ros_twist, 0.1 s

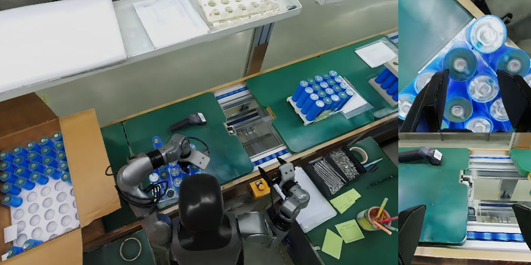R 238 -275 156, 88 38 -28, 38 -92 -3, 82. L 242 34 171, -16 -20 -97, -84 54 3, 47. Camera -89 18 1059, 48 -2 -88, -7 -100 -1

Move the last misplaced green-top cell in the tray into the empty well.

right_twist: {linear: {x: 0.000, y: 0.000, z: 0.000}, angular: {x: 0.00, y: 0.00, z: 0.00}}
right_gripper: {position: 0.082}
left_twist: {linear: {x: 0.015, y: -0.026, z: -0.010}, angular: {x: 0.01, y: 0.04, z: -0.02}}
left_gripper: {position: 0.047}
